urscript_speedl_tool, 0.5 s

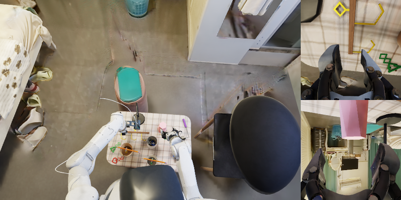R 137 1305 382, -25 69 68, -94 0 -34, 85. L -152 1364 393, 15 99 7, 2 7 -100, 34. Camera 1433, 2 91 42, 100 -2 0

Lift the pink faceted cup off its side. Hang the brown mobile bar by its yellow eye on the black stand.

speedl(in_tool([0.014, 0.014, 0.022, 0.00, 0.00, 0.00]), a=5) # right
rq_move(84) # right
speedl(in_tool([0.005, 0.004, 0.011, -0.04, -0.09, 0.08]), a=5) # left
rq_move(188) # left
